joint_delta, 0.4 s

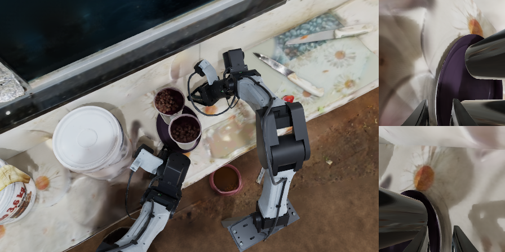R joints -15 119 77 -28 -49 -18, 450 -223 55, 42 67 -61, 35 -74 -57, 22. L joints -51 104 49 11 -27 -76, 331 -59 45, 75 -21 -63, 31 -72 62, 22. Camera 100 -27 957, 28 -15 -95, -46 -89 0

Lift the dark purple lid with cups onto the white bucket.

R501505487479495503499 L499509506499491495499
